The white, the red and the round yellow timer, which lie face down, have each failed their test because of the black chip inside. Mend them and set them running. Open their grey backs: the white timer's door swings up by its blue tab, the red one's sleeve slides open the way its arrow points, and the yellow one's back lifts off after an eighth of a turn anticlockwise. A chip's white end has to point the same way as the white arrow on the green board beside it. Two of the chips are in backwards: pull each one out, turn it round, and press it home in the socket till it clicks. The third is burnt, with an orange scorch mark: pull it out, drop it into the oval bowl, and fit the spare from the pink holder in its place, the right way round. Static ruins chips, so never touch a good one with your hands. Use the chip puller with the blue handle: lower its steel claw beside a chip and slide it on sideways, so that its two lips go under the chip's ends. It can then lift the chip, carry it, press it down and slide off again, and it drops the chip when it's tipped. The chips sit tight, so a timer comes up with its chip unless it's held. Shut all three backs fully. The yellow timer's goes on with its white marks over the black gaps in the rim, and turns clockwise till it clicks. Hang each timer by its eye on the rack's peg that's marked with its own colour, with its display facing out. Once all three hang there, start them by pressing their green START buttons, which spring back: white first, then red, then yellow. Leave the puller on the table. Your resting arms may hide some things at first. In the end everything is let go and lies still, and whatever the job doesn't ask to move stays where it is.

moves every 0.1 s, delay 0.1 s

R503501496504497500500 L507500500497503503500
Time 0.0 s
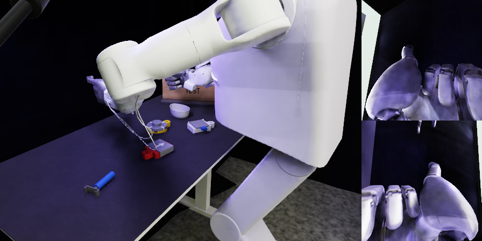C524 R473575552406499466530449419095e597533548 L429565510499482598409541507095e471534393

R506502492507493499500 L514500501495506506500
R514504484514486499491 L527501500490513511487
R520507477521480499491 L541502500485520516487
R523508473525478498488 L542506492481521519484
R524507471526477498493 L541511484479520520490e495472480
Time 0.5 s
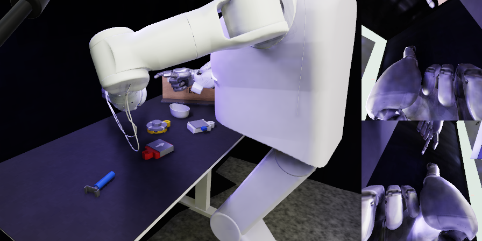C524 R480578543417512445549470418084e599530550 L444566510525503597406525523079e469527389

R524507472526476498489e510488504 L536517472478519520484e498473475
R524508472526476498493e509489503 L531522463478518519489
R524509472526476498490 L525524456479515518484
R524508471526476498493 L522524451480512517489
R524507471526476498489 L519523448482510515486
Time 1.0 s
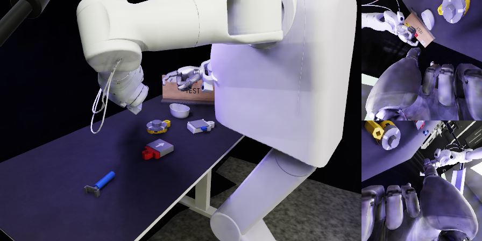C524 R493583526449548429582504443065e603521552 L462577492544552573413506549050e469513376

R523507472526476498492 L517521447483509514491
R523507472526476498490 L518518445484508513490
R523508471526476498494 L519516445485508512494
R523508471526476498491 L519512453488506510500
R523507471526476498494 L518508462491505509500
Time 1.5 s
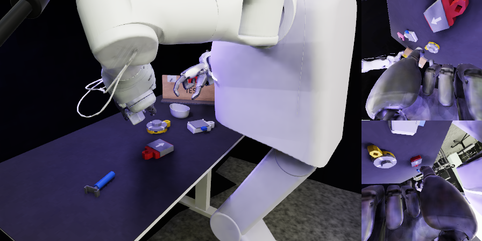C524 R507587509482582446598517492046e601510553 L473588464538581546422502562031e477507358

R523507471526476498500 L512505475495504506500
R523508470526476498500 L507503484497502503500
R520507474522479498500 L504502492
R517505478519482498500 L501501498
R511504486513488499500
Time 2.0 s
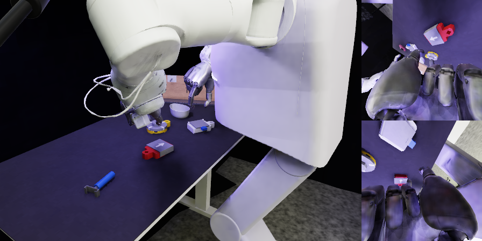C524 R519592494501599485592505540041e592500552 L478590454533586537425501566031e484508349

R506502491508493500500e492498498
R503501496504496500500
hold
hold
hold
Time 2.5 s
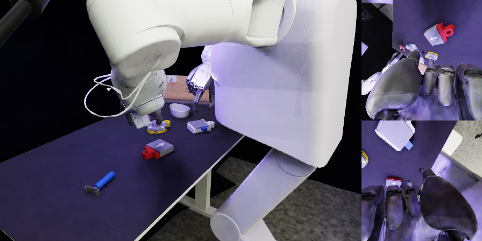C524 R522593491503600495587500549041e589499551 L478590454533587537425501566031e484508350

hold
R501505504501501501500 L501506502499501500495
R502510507503503502500 L502511504499502499495
R505522515506506503500 L505524510497504497485
R507532522508507503500 L507535514496506496487
R506531518506506503500 L507533512497505496494
R504527513505504503500 L506529509497504497500
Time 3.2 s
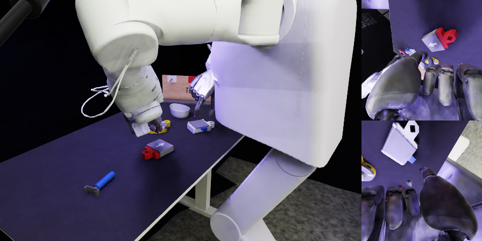C524 R524603498498600505591500542041e590502552 L480601458539587531429507570011e476509361

R502518507502502501500 L503519504
R501510501 L501510501
R500505499 L500504500
hold
hold
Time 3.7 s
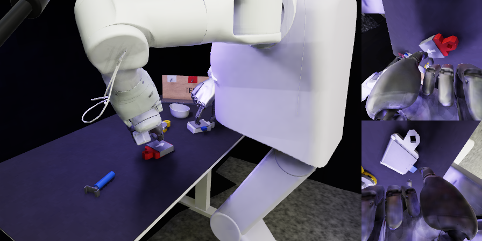C524 R525610500497600508592500539041e588506552 L481608459541586528431509572010e472511368

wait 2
R500501501 L500502501501499500500
R499502502501499500500 L501503502
R500512502 L501512501
R501521501 L500519500
R501521499 L501516500
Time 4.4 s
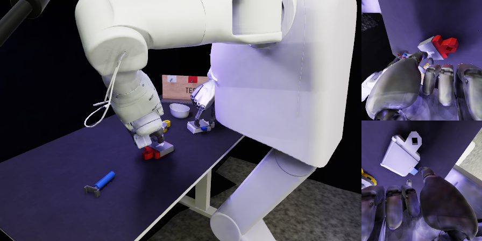C524 R524614501497600508592500540041e587508551 L481612460541586530430509571010e471513370

R500518499 L501511500
R500513500 L500508500
R501509500 L500506500
R500505500 L500503500
L499503498
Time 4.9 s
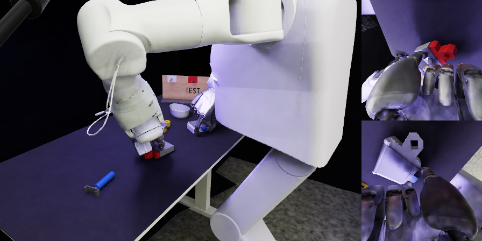C524 R524621501497600508592500540041e584513550 L481616460541586530431508572010e470515373

L499503498
L499502498
L499502497
L499503497
L499503497
L499502498
L499502498
L499503497
L499503497
L499502498
L499502498
R500500500500500500490 L499502497
R500501499500500500490 L499502497
R500501499500500500487 L504502502
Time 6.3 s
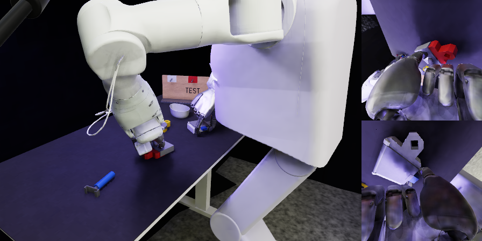C524 R524621501497600508592500540033e584513550 L481616461541586530431508572010e470515374

R500501499500500500492 L508502506
R500501499500500500488 L510502508
R500502499500500500491 L510502508
R500498499 L510502509
R500494499 L510502508
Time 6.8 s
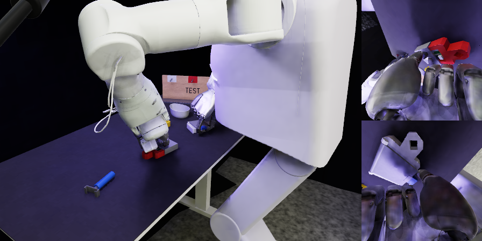C524 R524622500497600508592500540012e584513550 L486616465541586530431508572010e469516377

R500486501 L510502508
R500481501 L510502508
R499479503 L510502508
R498478505 L510502509
R497479509 L506502504
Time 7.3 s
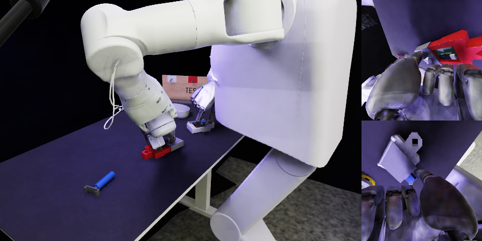C524 R524613501497600508592500540012e587508551 L491616470541586530431508572010e468518381

R496480511 L502502500
R495482513 L501499498
R494483515 L500496498
R493486517 L499487499
R492488518 L499480500
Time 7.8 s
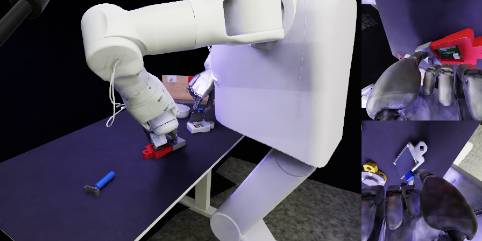C524 R521603507497600508592500540012e592501552 L492614471541586530431509572010e468517382

R492491519 L499480500
R491493520 L499482499
R491496521 L499488499
R491499521 L499493500
R492502519 L500497500
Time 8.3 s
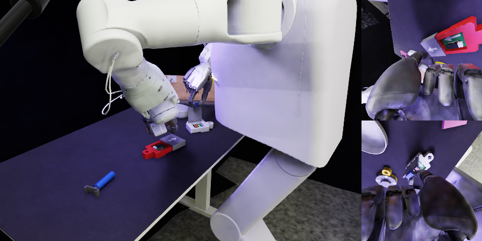C524 R516599518497600508592500540012e593499552 L492606471541586530431509571010e468513378

R493503516
R496503510
R497502505
R499499502
R500497500
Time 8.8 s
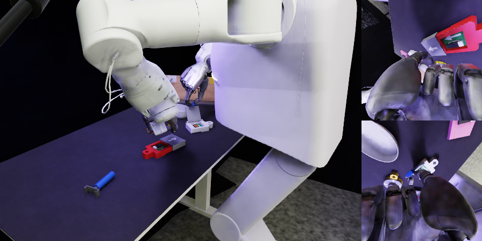C524 R514600525497600508592500540012e592499552 L492606471541586530430509571010e468513377

R501492500
R501488499
R500487499
R501488500
R501492500
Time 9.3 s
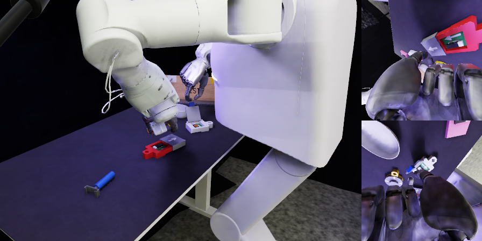C524 R514595524496600508592500540012e594497552 L492606471541586530430509571010e468513377

R500496500
hold
hold
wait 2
R495495501498504500509 L497499504502504503500
R488489501496507500509 L495499509504509506500
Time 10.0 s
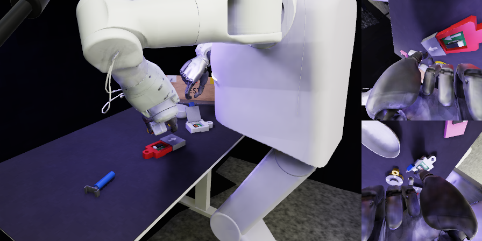C524 R513593524497600508592500539013e594496552 L492605471541586530431508572010e468513378

R471485503490515500534 L492498519507519512514
R457482505485522499531 L489497528510527518514
R450500505484525499540 L488496531510530520518
R447518505483527499536 L488496531508532520512
R454534503484524498534 L487496532506533520516
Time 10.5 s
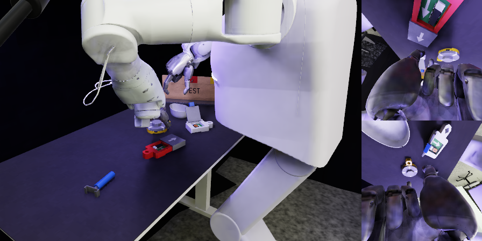C524 R493589527496599485600504503067e586502550 L486604483527592528470481593028e466511389

R459543503486520499519 L487496533504533521512
R470542501490514500508 L487496532501533522515
R480538500493510500500 L488496532500532522511
R490525499497505500500 L488496532498531523510
R498514498 L488496532496531524505
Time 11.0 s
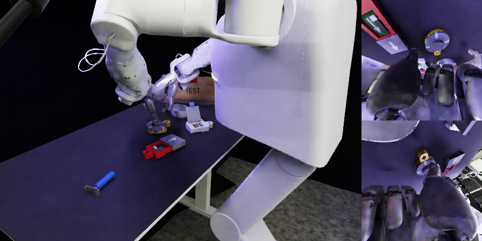C524 R476608529490594467596501473092e572520544 L478602500503598521538480590050e467507411

R499505500 L491499527496526521500
R500502499 L493502522496521517500
L497507511498511509500
L501510503500503502500e507500514
L501508499e504498509
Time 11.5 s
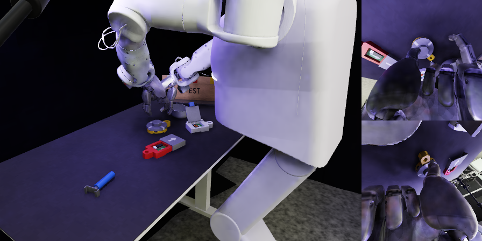C524 R476610528490594467596500473092e571522543 L473604510481596518570500571053e472505429

L501501501
hold
hold
R499503501499500499500 L500504501
R498505501 L500507501499500500500
R499512499 L501516500
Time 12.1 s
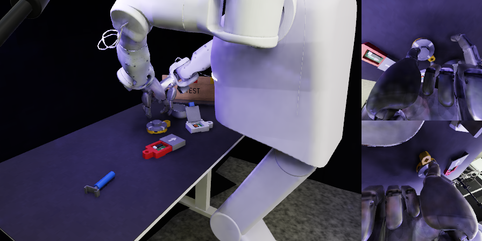C524 R476611529491594467596500473092e570523542 L473606510481596518570500571053e473505431

R500518499 L500523500
R500515499 L501520499e506511510
R500509499 L501513500e505505509
R500506499 L501505501
R501507499 L501502500
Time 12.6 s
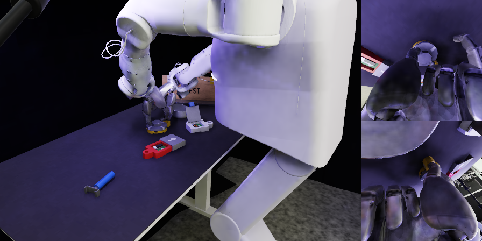C524 R475617529490594467596500473093e568527540 L473614510481597518570501571053e475510435

R502506500
R502506500
R502506500
R503506500
R503506500
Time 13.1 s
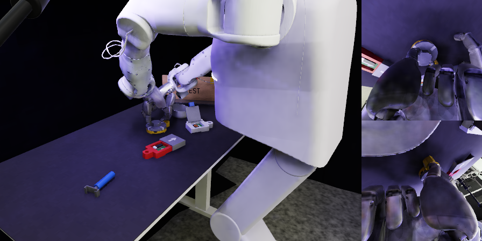C524 R474617529490594466596501473093e568528540 L473614510481597518570501571053e476511435

R503506500
R503506500
R503506500
R503506500
R503506500
R503506500
R503506500
R503506500
R503506500 L500500499500500500488
R503505500 L500501498500500500488
R502505500 L500501498500500500481
R502504500 L501500499500501499488
R503504500 L501500500500498499494
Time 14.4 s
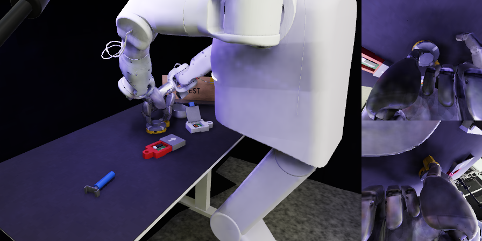C524 R474617529490594466596501473094e567528540 L473615510481597517570501571037e475510435

R503504500 L501500500500495500494
R502504500 L501500500500490500494
R502504500 L501500500501486500504
R503504500 L501499500501484500500
R503504500 L501499500500483499500
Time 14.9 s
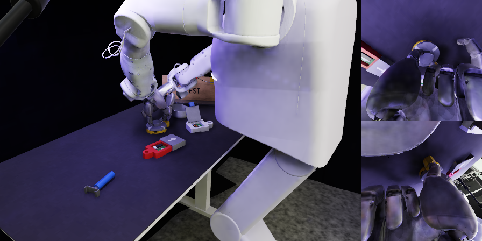C524 R474617529490594466596500473094e567528540 L473615509478597514558501582037e474509433

R503504500 L500499500500483499500
R503504500 L500499500501483500500
R503504500 L501499500501483500500
R503504500 L501499500500483500500
R503504500 L501499500500483500500
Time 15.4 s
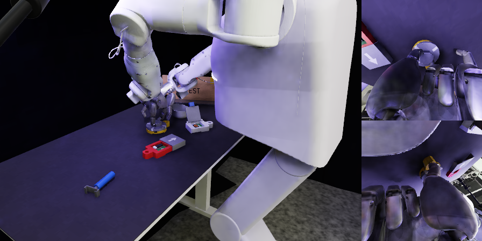C524 R474617529490594466596501473094e567528540 L473615509475597506525501597037e473508430

R503504500 L501499501500484500500
R503504500 L501499501500486500500
R503504500 L501499501501488500500
R503504500 L501499501501492500500
R503504500 L501499501501495500500
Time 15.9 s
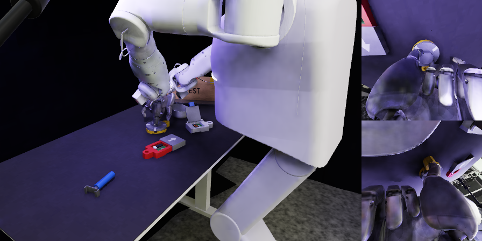C524 R474617529490594466596501473094e567528540 L473615508474597500503501600037e473508430

R503504500
R503504500
R503504500
R503504500
R503504500
R503504500
R503504500
R503504500
R503504500
R503504500
R503504500
R503504500
R503504500
R503504500 L500496501
R503504500 L500492501
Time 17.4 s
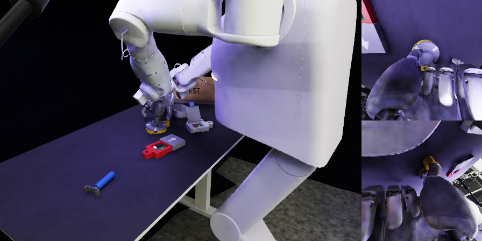C524 R474617529490594466596501473094e567528540 L473614508474597499499500600037e472508429

R503504499 L497484499
R503504499 L494479497
R503504500 L471489486
R503504500 L453500476
R503501500 L444504470
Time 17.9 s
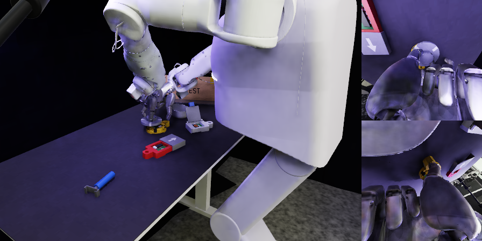C524 R474617529490594466596501472094e568528540 L466608505475597500500500600037e470504425

R503498500 L443504470
R502491500 L450506474
R500483501 L458508478
R500482501 L477515487
R500484501 L493521495
